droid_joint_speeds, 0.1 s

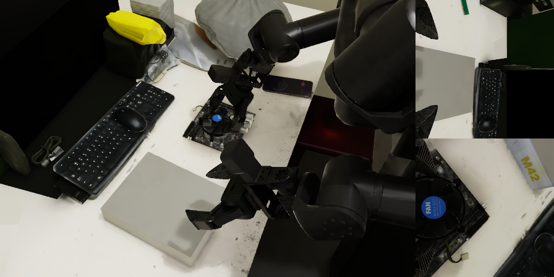R joints 12 -27 24 -106 -4 47 15, 319 -155 21, 39 32 -86, 63 -77 0, 91. L joints 59 7 4 -143 4 25 -6, 270 215 220, 81 -14 -57, -16 -99 2, 95. Camera 104 664 971, 18 -62 -76, -96 -28 0

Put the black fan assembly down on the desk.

[0.01, 0.01, 0.02, -0.03, 0.03, 0.03, -0.04, 0.47, 0.00, 0.00, 0.00, 0.00, 0.00, 0.00, 0.00, 0.00]
